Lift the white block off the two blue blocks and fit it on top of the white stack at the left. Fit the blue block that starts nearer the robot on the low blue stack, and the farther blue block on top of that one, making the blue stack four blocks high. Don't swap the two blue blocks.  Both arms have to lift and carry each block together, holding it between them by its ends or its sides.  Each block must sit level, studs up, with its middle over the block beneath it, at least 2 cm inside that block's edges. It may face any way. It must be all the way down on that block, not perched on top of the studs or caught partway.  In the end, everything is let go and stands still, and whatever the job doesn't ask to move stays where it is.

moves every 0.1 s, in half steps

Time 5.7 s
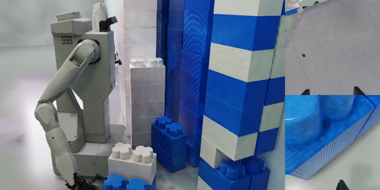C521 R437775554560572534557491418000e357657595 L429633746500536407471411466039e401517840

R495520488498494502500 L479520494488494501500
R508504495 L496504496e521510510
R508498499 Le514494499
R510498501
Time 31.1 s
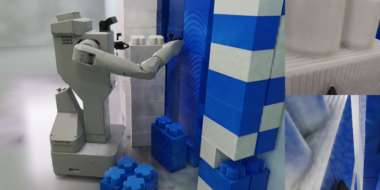C521 R547591777463535586593512534000e508607647 L472586779590502457457494410000e345654771

R475502513504494502500 L502518500500500502500
R476520517504494502500 L500534504
R474530519504492504500 L499542508500498502500
R472536521502492504500 L499542512e507514451
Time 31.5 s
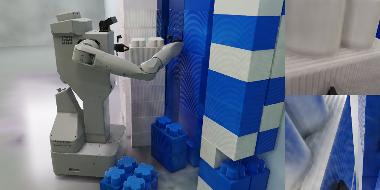C521 R547594778464535586593512534000e507609647 L472591780590502456457494410000e342652766

R474526517502494504500 L501534508500498504500e518522460
R475512513504494504500 L502520504
R477500510504494502500 L502510498
R477496508502494502500 L502508496
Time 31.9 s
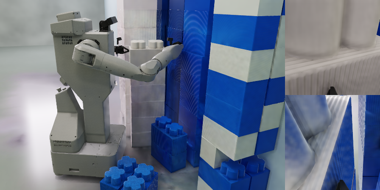C521 R547599779464535586593512534000e506611647 L471596781591503458458493409000e344655760

R477496508502494504500 L502506496
R477496508502494504500 L502504496
R477496508502494502500 L502504496
R477496508502494502500 L502504496
R477496508502494504500 L502504496
R477496508502494504500 L502504496
R477496508502494502500 L502504496
R477496508502494502500 L502504496
R477496508502494504500 L502504496
R477496508502494504500 L502504496
R477496508502494502500 L502504496
R492500503502496502500 L497504494500504502500
R510502495500498502500 L495502490498506502500
R529498507502502500500 L486500497e505506485
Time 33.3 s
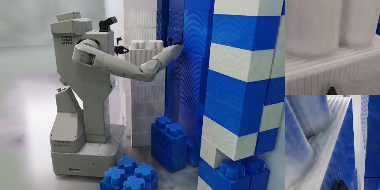C521 R546599779461534586592513537000e506611648 L471596781590504457457493410000e344655759

R548496519502510498500 L477498506502500502500e505506475
R546502499500516496500 L477498492498508500500
R535508468498516496500 L484504478492514501500
R530522439494514499500 L488504465490522499500
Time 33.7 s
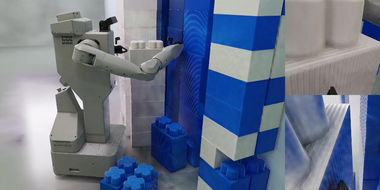C521 R547599779462534586593511536000e506610648 L467595778588502452453492412000e345656756

R536532422492516501500 L490502463490524499500e508506497
R533538414490516503500 L490502461488524499500e508508501
R525540411490516503500 L490500459488526499500
R518542406490516501500 L489502451486528499500
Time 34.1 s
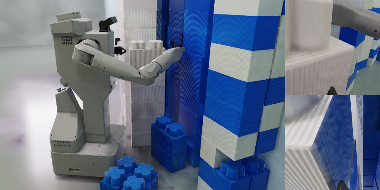C521 R548605764466539586594515530000e504614634 L466595770579496439439487422000e346657756

R518548398490516501500 L488504447484530500500
R514556386488516503500 L488504439484532500500
R512560380486518503500 L487504435484532500500
R505564375486520503500 L489506431484532500500
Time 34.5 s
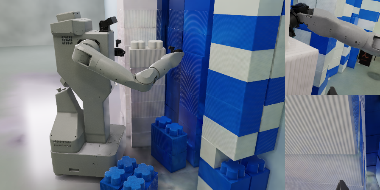C521 R546614744470544585595520524000e499618616 L464595759565486425425478438000e346657755

R501568371486520503500 L490508427482532500500
R494576366486518503500 L496510420484530500500
R492580362486520503500 L498512418486528501500e486486516
R486584363484520504500 L503516417488524501500e484484524
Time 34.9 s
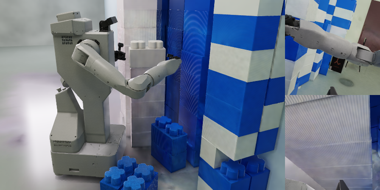C521 R541626722474549583596524516000e488622596 L465598743550477417415472456000e346657754

R480590361484520504500 L505520415490522505500
R473592360484522504500e406502385 L515524414495516507500
R469594358484522504500e400498388 L521524413497514506500
R465598357484522504500e392494393 L525528415501508508500e512508541
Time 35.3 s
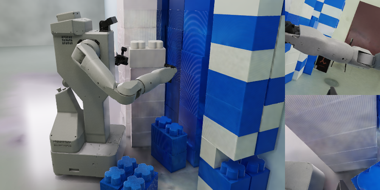C521 R534640701479556580596528506000e472623578 L470603725545476414413466464000e347658756

R461600355484522504500e385492397 L525530415505506510500e516508553
R457602354486524503500e379488402 L519538414511504513500
R453604354486524503500e376484408 L519540414513502513500
R453602360486524503500e379480418 L518542424511502513500e527518531
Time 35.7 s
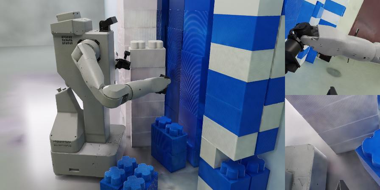C521 R524655679484560579595532495000e454622563 L476610708548486413417461460000e350660762

R452598368486522503500e384476430 L513544430511504511500e531518545
R460584388488520503500e402476446 L506550443515506509500
R470570407490518501500 L503546451513508507500
R492538445492514499500 L499524474504506504500
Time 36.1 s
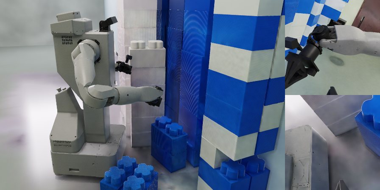C521 R515670661488564576592535485000e438619553 L479618698547495412418460458000e355663767

R506516477496508496500 L497510488e508502517
R515504490498506496500 L496506496e502498518
R517502490498506496500 L492504497
R519502490497506494500 L492502497
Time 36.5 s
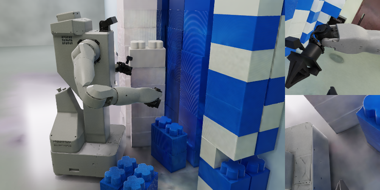C521 R514671660488564576592535484000e436618552 L479619697547497412419459458000e356664769

R519504490497506494500 L493502495
R513502491 L496502496
R508500495
R506500495
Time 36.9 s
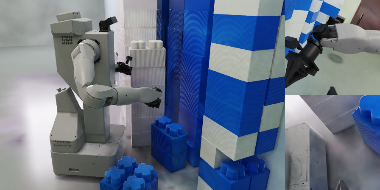C521 R515671660490564576593534483000e436618552 L478619697546497411418459459000e356664769

R504500498
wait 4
R486522477498504502500 L501530486506500501500
R471542455498508502500 L503560472511502505500
R452566427498510502500 L508596463515504509500e520500554
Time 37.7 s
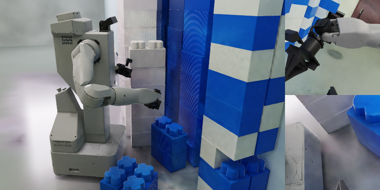C521 R514674655495565576593531480000e432616550 L478626693545501411419459459000e357663771

R434586410498512504500 L514610460517506506500e535508567
R428594407497514506500 L512622459521512504500
R430592405497516506500 L516624460520512502500
R432588407497516506500 L520620462518512502500
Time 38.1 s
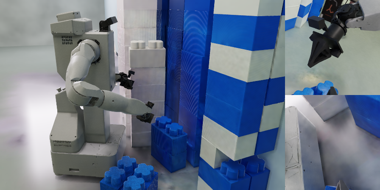C521 R502691638501566576590532471000e418610545 L480650684538514409417461460000e364666781

R430588407497516506500 L518618464518512502500e571522549
R430590409496516504500 L519620466520512500500e576520554
R428590411498516504500 L515624468520514498500
R427590413498516504500 L515628470520512496500
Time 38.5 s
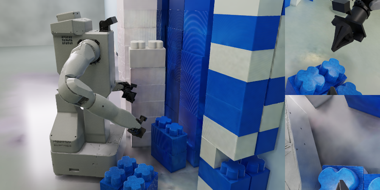C521 R491708620509566574586532461000e408606543 L482675676530526408414466463000e377670788

R427590413496518504500 L510624465516512496500
R427590415496518502500 L509626467516512496500e569518521
R427590415496518502500 L513628470518512496500e576518520
R427592419496518502500 L514630476517512492500
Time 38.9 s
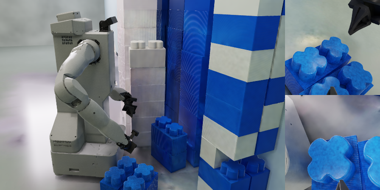C521 R479725603519568571581531450000e403605543 L481701668521535409410472468000e388673790

R430592423496518502500e475522507 L518630478517512490500
R430594429498518502500e477532510 L509628473513514493500e567518491
R424604425498520502500e477542514 L505624469511514493500e571518491
R414620426498524502500e480556518 L514626478513514489500
